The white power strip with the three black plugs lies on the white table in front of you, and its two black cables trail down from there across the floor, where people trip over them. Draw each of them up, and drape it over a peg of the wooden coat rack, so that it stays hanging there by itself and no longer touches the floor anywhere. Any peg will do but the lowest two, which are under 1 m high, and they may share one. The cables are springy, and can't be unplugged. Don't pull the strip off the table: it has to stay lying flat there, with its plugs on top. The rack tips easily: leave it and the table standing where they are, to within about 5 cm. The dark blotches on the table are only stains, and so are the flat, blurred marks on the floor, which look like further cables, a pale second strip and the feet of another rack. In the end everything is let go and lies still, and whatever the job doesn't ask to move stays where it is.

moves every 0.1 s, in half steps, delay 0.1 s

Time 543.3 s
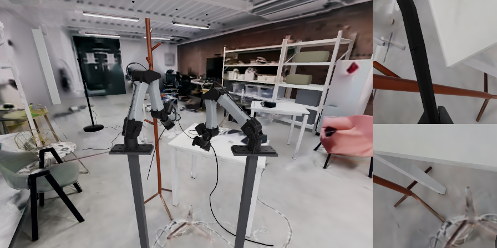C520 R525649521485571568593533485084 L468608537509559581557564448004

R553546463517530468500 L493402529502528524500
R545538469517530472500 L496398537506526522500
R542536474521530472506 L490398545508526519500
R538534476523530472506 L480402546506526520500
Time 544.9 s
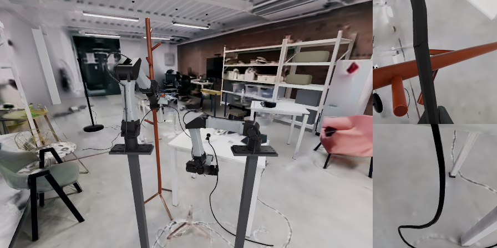C520 R545679496551546572586480452094 L446580549508570571511570430004

R504502498522508500500 L504474522504506498500
R498498502520506502500 L506478520504506498500
R496498500518504502500 L508480519504504498500
R498500498518502500500 L510482517504504498500
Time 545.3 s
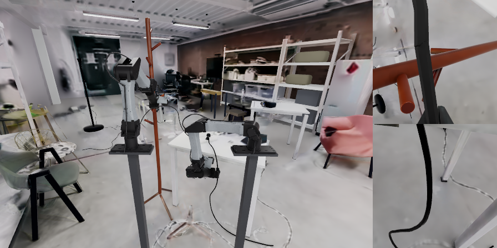C520 R547681495555542572583480448094 L445579550508570571510570430004

R500504496516502496500 L510482517504504496500
R500500498516502498500 L510482517504504496500
R494496503516500502500 L507488513
R491492507515498505500 L505500508
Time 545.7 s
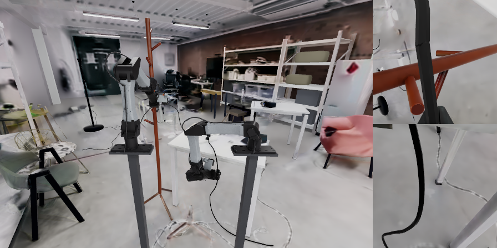C520 R548683493558539571581479445094 L446576552510568573510572431004

R491492507512498503500 L502506504
R493492507510498501500 L500506502
R493492507510498501500
R496492504508496499500
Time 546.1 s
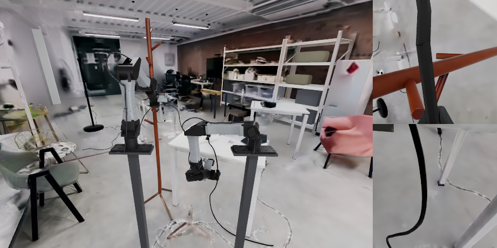C520 R547683494558539572581482445094 L446577552510569572510571431004

R498496502506498497500
hold
hold
hold
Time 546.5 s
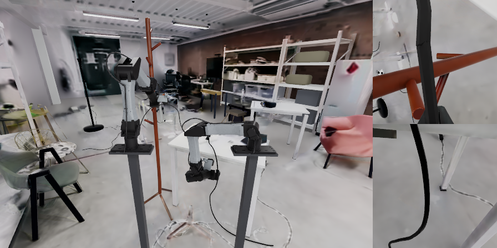C520 R547682494557536574582483445094 L446576552510569572510571431004

hold
hold
L480498522
L460496544500496500500
L458496544
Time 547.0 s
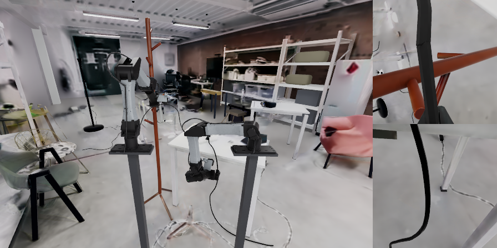C520 R547682494557535574582483445094 L443576556509569572511571431004

L458500546
L459502550
L466504542
L464510540
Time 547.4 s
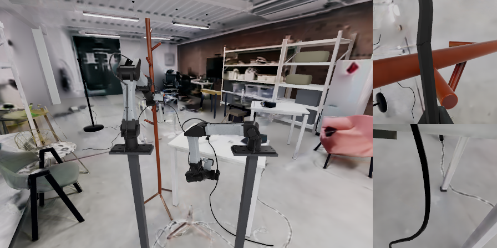C520 R547682494557535574582483445094 L435576563508569572513571431004

L462514544
L473512535
R514512525504500498500 L476518526
R527522548508500495500 L481518528
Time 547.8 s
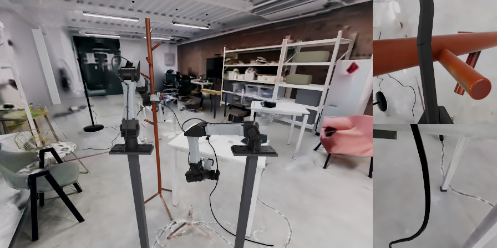C520 R547682494557536574582484445094 L428578570508569572513571431004

R538526561507498487500 L477518532
R557520567504500478495 L475528531
R554514563499498474495 L482532526
R553510553495496468490 L488530523
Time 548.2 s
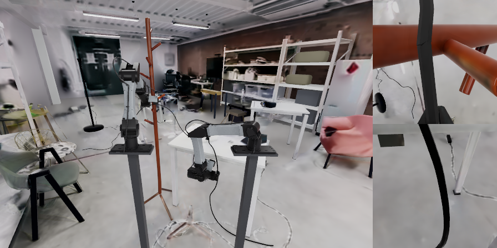C520 R550689506555532577582497443090 L424583576508569572512571430004

R547504528489496465490 L496520517
R548504515485496465490 L497518514
R542504516487498475490 L497516514
R542504520490500479490 L495520515
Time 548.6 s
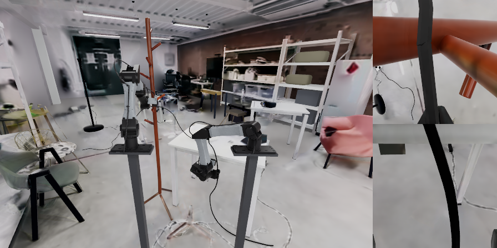C520 R553690511555528579583492445076 L423586578509569572512571430004

R542506516488502479490 L495522511
R537506510488502481490 L497518510
R527504511493500489490 L499514508
R520502516495500494490 L499512508
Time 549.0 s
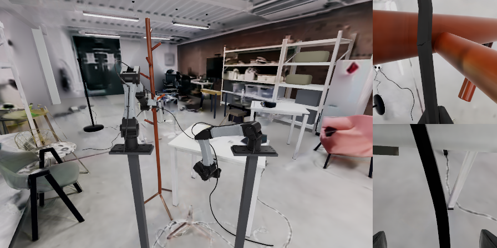C520 R557691514557527578582486445061 L422589579509569571512570430004

R520506516493500493490 L499512508
R522508516493502495494 L497514508
R517508514494500497500 L499512506
R513506511496500498490 L500508504
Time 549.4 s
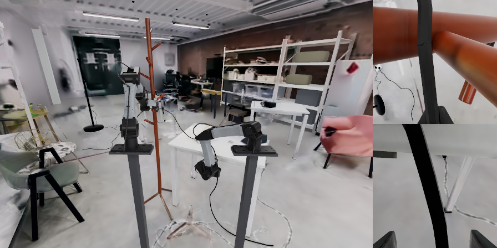C520 R560691516557525578582484445050 L421591580509569572512571430004

R509506507496500498495 L502504504
R507506505496500500490 L502502504
R507504505496500500490 L502502504
R507504505496500500490 L502504502
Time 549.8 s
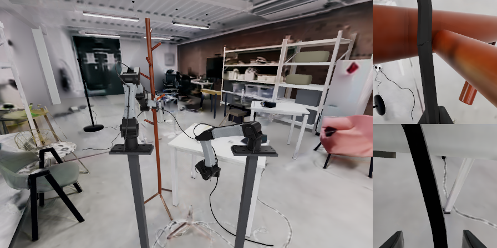C520 R560691516557525578582482445037 L421591581509569572512571430004

R505504506498500502490
R502502504498500502490
R502502502498500500490
R502500500500500500490
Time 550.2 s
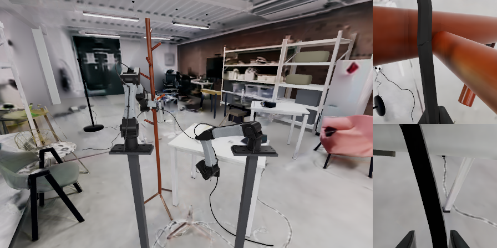C520 R560691517557527577582482446020 L421592581509569572512571430004

R500500500500500500490
R500500500500500500492
R500500500500500500494
R500500500500500500495
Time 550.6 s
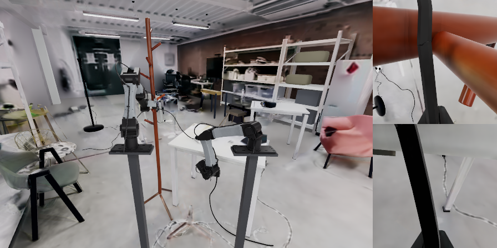C520 R560691517557527577582482446006 L421592581509569572512571430004

R500500500500500500495
R500500500500500500495
R502500500500502500495
R500500500500500500505
hold
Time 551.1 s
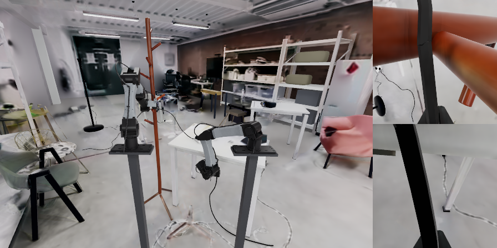C520 R560691517557527577582482446005 L421592581510569572512571430004

hold
hold
hold
R493472491493498511500 L500498500500498500516
R484446479486494521500 L500498500500498500516
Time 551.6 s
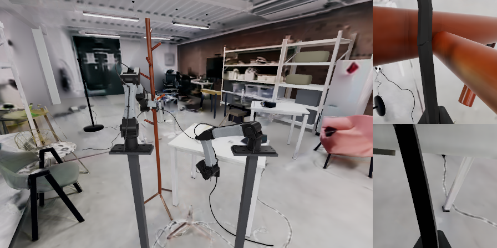C520 R561691516557528577582481446005 L421592581510569572512571430007

R475438486489494527500 L500500500500498500510
R454428501494494537500 L499496494500498500521
R448422499490492539500 L499492486500498500521
R448426501491494535500 L498492484498500502510
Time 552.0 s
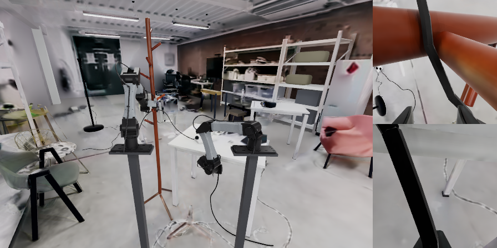C520 R562683512553541574584482449005 L421592581509569572512571431035

R442422504492492537500 L495482470498500500513
R442418502488490539500 L493470454498498500513
R450426503489492535500 L493466452500498500506
R445418509488490539500 L496444436502498500513
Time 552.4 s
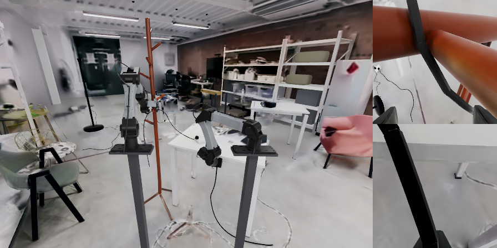C520 R557670510542556571588493454005 L421590578509569572512571430052

R444410507482490542500 L500432420500500500513
R443394512478488544500 L513416404500500500523
R440390524481490548500 L522404401502500502517
R446398527480490546500 L535422406502498498524
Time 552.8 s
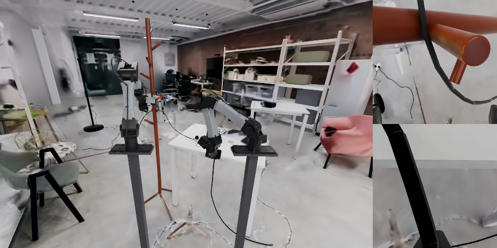C520 R551656510527571565591503458005 L422578567509569572512571430080

R448404527480488544500 L544446413500496496517
R454424523486488538500 L541478430495496494508
R454424527486486538500 L542514436493490491500
R458422526481484536500 L542538436492486485500
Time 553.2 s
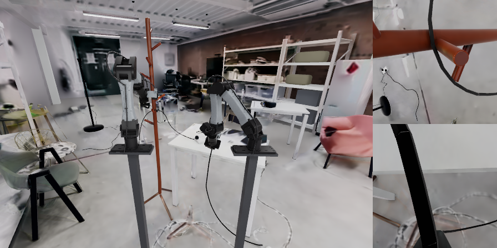C520 R547644513512582557590515459005 L429570558512567573512572432096

R462426526487486533500 L538540442492486485500
R456422539493488535500 L537548450492484483500
R454426541491486533500 L536554456494482482500
R455418549491486535500 L542570454492482479500
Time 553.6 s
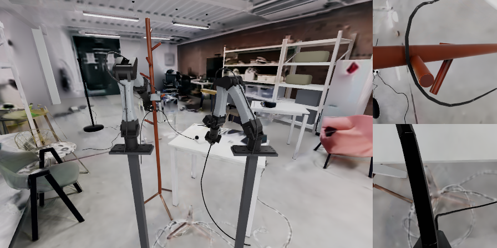C520 R546637515500589545589521459005 L437577552515567573520570432096

R455424549499488530500 L528556457492484483500
R453422553501488532500 L526558459490484483500
R457422550497488530500 L530568459490482483500
R462414558495488535500 L540584454488482479500
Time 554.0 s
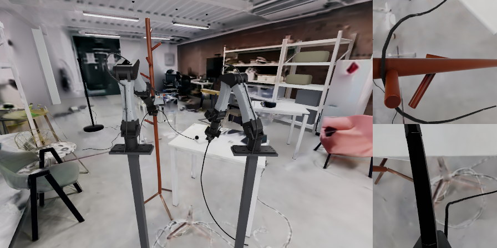C520 R543632518490592539587527459005 L442583550517565574528569433096

R461418556503490530500 L528580455484484483500
R460418558503488532500 L524586453482484484500
R461418556499488532500 L528584457486482483500
R464410564498488536500 L537596452486482481500
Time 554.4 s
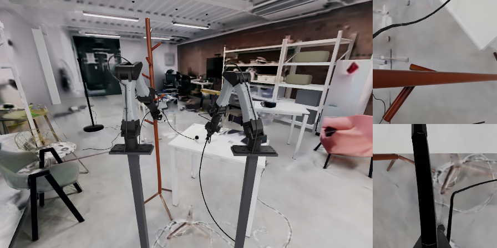C520 R542625524478593531584534458005 L450592547521563575538565435096

R467422555503488530500 L523586451483484486500
R467426553501488530500 L519584452483484486500
R471430551497486530500 L522578456486482483500
R472428561495486535500 L533592449484482481500
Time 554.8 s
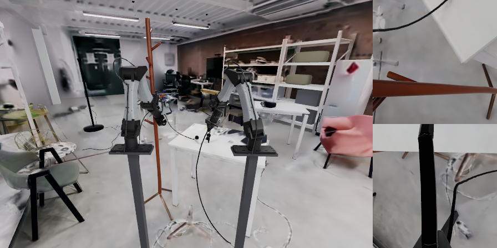C520 R540616532467591526581542458005 L457601544524562575546560435096

R475446549497488528500 L519582450483484486500
R475458537497488526500 L517580452483482486500
R475460533494488525500 L520578456486482483500
R478456540495488527500 L529592447484482481500
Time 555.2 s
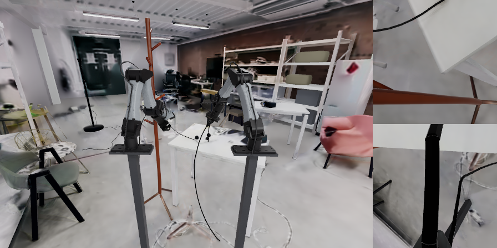C520 R539611538457588520577547457005 L464611541528560575554554436096

R479458536500490522500 L515580448483484488500
R479464528502492520500 L513576450483482488500
R480468520502492516500 L518572456488480485500
R482470520500492516500 L525586449486480483500
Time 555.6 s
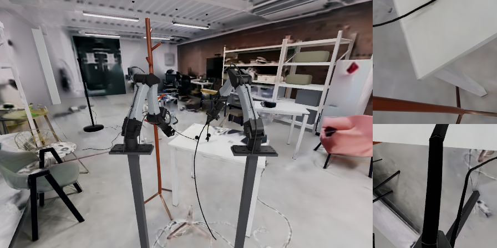C520 R538608542451586516575551457005 L471621537531559574561547437096

R486472519501492514500 L509574453485482489500
R485474516503494512500 L508568459485482489500
R485478512505494510500 L517562466490480485500
R485480510505496510500 L529576463490482483500
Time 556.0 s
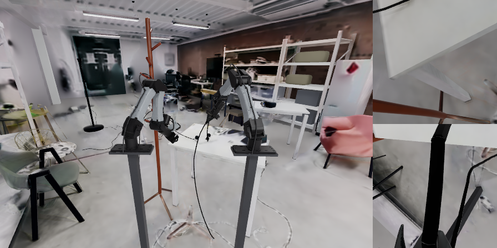C520 R538607543449585515574552457005 L476632531533560573567539438096

R485480510505496510500 L517558470491484487500
R487480509503496510500 L514554475491482487500
R489482509505496508500 L520552480494480484500
R493486507503496506500 L531568473492480483500
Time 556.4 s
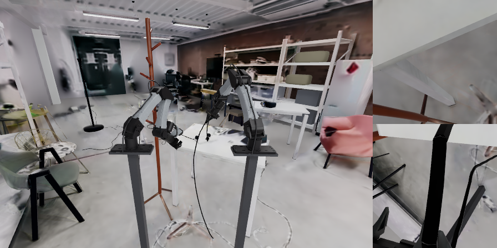C520 R537605544446583515573555459005 L483642528535558573573532439096

R496494500 L515558472491482487500
R498496502 L514554475493480487500
L518554480494480484500
L528568473494480482500
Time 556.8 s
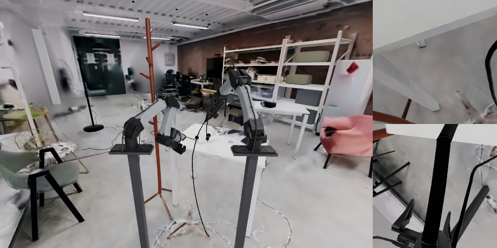C520 R536604544445582515572556460005 L489650525537557573577525441096

L512552475493482487500
L512552475493480487500
L518552480494480484500
L524562476494480482500
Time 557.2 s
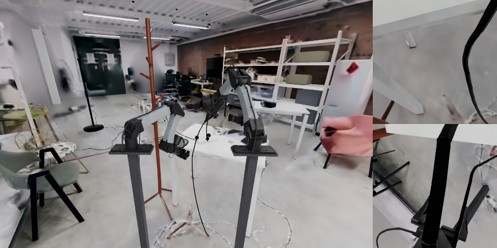C520 R536604544445582515572556460005 L496661521539555574582516445096

L510550475495482488500
L504542481495482488500
L503534488497482490500
L503532488497484490500
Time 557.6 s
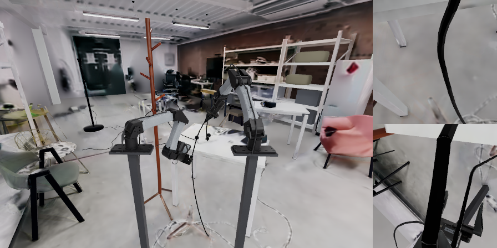C520 R536604544445582515572556460005 L501668518540554574584509447096

L499530486497486494500
L493526489498486496500
L491520491498486498500
L489518489498488498500
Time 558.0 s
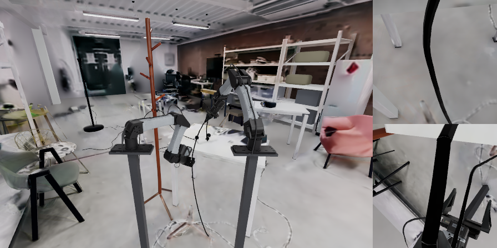C520 R536604544445582515572556460005 L504673517541552575587504450096

L489518489496488498500
L487522487496490500500
L489522489496490500500
L487520489498490502500
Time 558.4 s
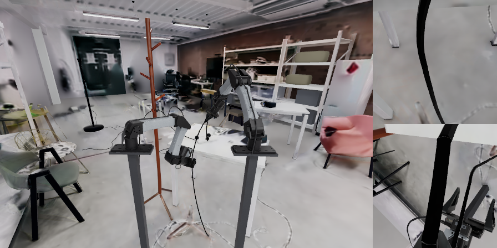C520 R536604544445582515572556460005 L506675517541551576587501451096

L483514490498492504500
L481510490498492504500
L479508492496492504500
L479508492498492504500
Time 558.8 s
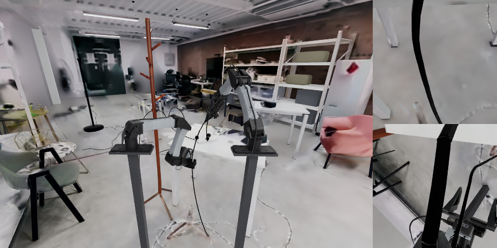C520 R536604544445582515572556460005 L506675516541551576588500452096

L479508494498492504500
L481508492499494506500
L485508491496496504500
L487506493
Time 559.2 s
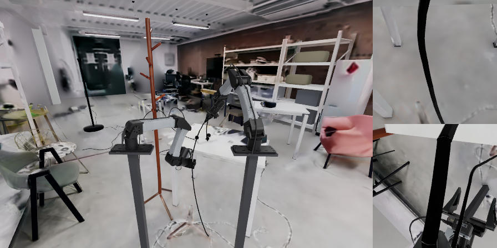C520 R536604544445582515572556460005 L505676516539551577589501454096

L492502497
L498500498
hold
hold
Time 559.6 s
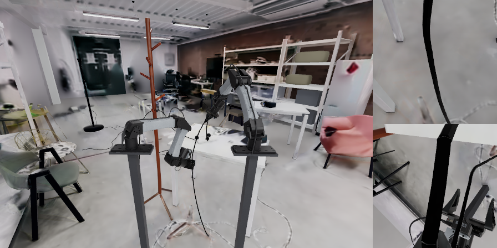C520 R536604544445582515572556460005 L503677515538552576589502455096

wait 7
L513514525510500495495
L521528550517500492495
L524536556519502492500
L516538559518502496490
L520532556516504496495
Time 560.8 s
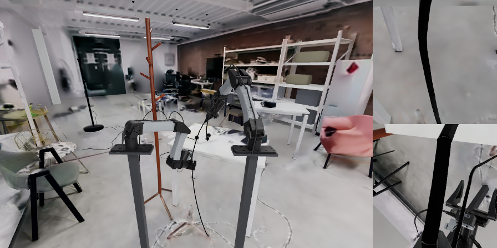C520 R537604544445582515572556460005 L507682523539544581590500457087

L525526552514504497490
L517518534510506499491
L515516527506506501490
L514516525504506502490
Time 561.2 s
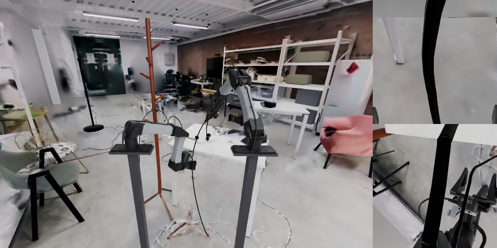C520 R537604544445582515572556460005 L509685529540539583590500457076

L515514527504504502490
L513510525504504502490
L510510521502504502490
L508508517502506502490
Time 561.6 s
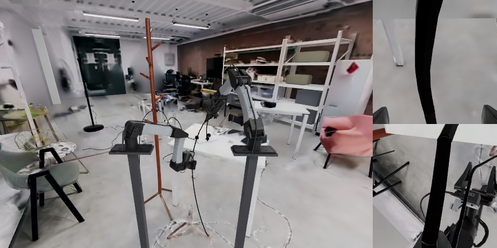C520 R537604544445582515572556460005 L512687532539539583590501457061

L508508515502506500490
L508510517502504502493
L508512517
L505508514504504500490
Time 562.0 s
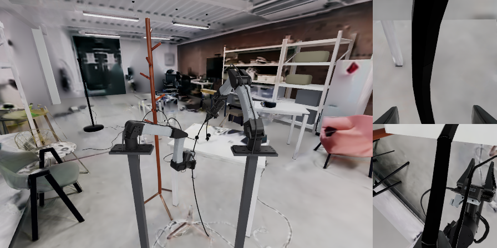C520 R537604544445582515572556460005 L513688534540539583590501457049

L503504510504504500495
L500506504502504502490
L502504504502504502490
L503502506502504502490
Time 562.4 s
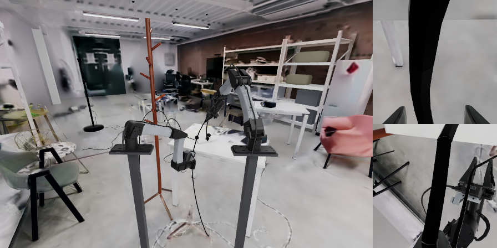C520 R537604544445582515572556460005 L513688535540539583590501457034

L503502506502504502490
L500502504502504502490
L500504502502504500490
L500502500500502500490
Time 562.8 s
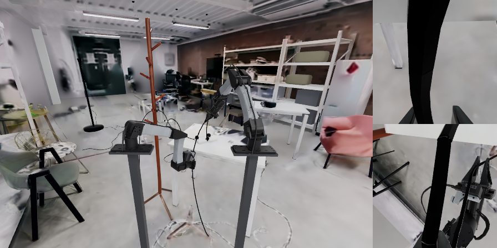C520 R537604544445582515572556460005 L513689536541538583590502455022

L500500500500502500490
L502496502500500500492
L502496502500500500494
L500496502500500498495
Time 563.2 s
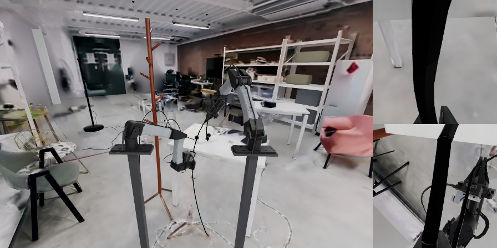C520 R537604544445582515572556460005 L513689536541539582589502454007

L500496502500500498495
L500496502500498500495
L500498500500498500495
L502496500502498500505
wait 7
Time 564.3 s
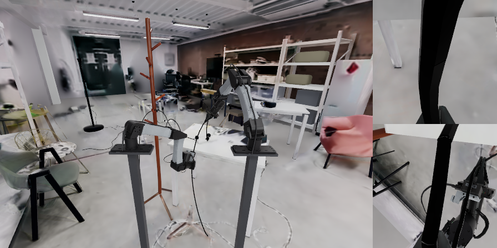C520 R537604544445582515572556460005 L513689536541539583589502455006

hold
hold
hold
hold
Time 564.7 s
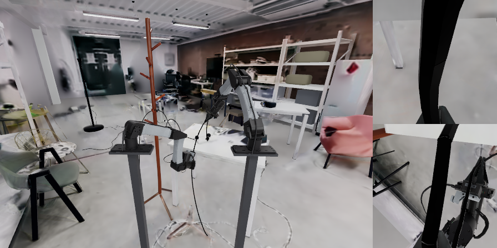C520 R537604544445582515572556460005 L513689536540538583589502455006

hold
R500500500500500500518
R500500500500500500518
R500500500500500500511
hold
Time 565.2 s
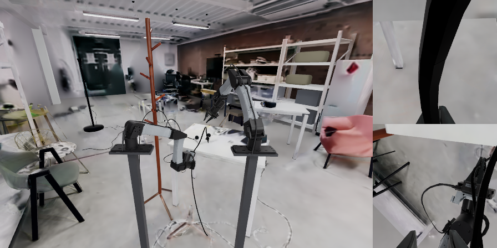C520 R536604544445582515572556460023 L513689536541538583589502455006

hold
hold
R506492495500500500524
R512482495500500500524
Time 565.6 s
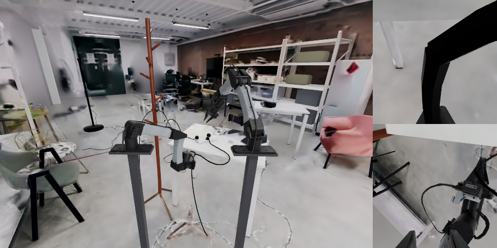C520 R537604544445582515572556460029 L513689536541538583589502455006

R519468490502500498527 L495472490498502504500
R523452490504498498517 L488446481497504510500
R523436490508496497508 L488420477498506516500
R516436496512496499500 L508414497505506510500
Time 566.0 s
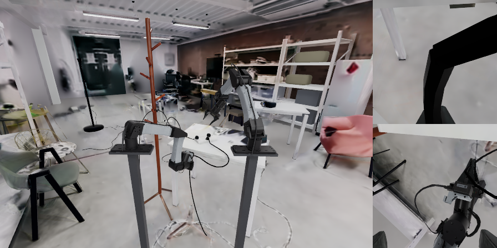C520 R540603542446583512573553456063 L507687530538545580589507454006

R518432494518492496509 L511404507507506507500
R523434484517488492509 L496406500503506514500
R530434475517486488505 L485406495502506518500
R531444469521484484506 L484398504504506518500
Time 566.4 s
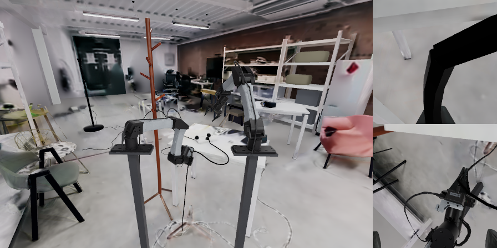C520 R543596541447583514574554461071 L507676529538547580587512452006

R528460461520482480506 L481396512504506518500
R529472451518480476500 L475398513502506520500
R522486460512484481500 L479428516501504514500
R520486460514482481505 L478430518501506514500
